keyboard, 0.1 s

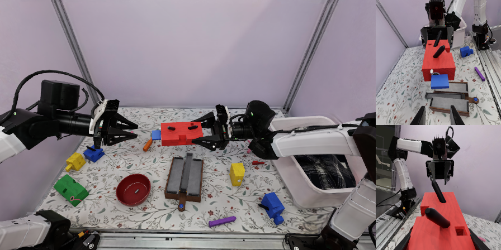R 18 358 394, -99 -9 -13, -11 -26 96, 60. L -157 333 371, 93 33 15, 6 27 -96, 30. Camera 649, 0 64 77, 100 1 0

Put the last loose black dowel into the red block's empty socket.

R> x40 L> d2
